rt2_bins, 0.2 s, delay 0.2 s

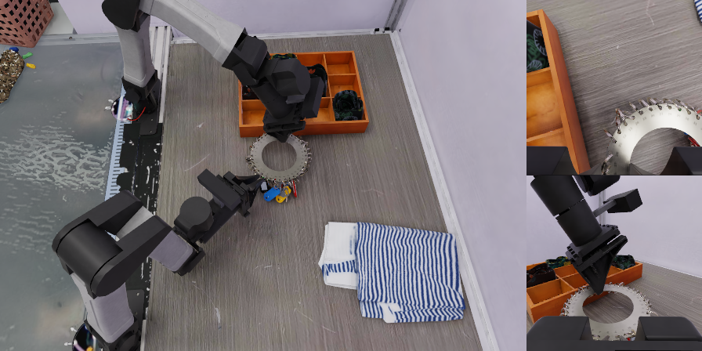R 303 8 76, 72 70 0, 70 -72 0, 11. L 375 137 72, 47 -16 -87, -32 -95 0, 27. Camera 291 -361 832, 3 45 -89, 100 -7 0

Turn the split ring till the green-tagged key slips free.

0 127 127 127 122 134 128 213 128 128 128 128 128 128 255
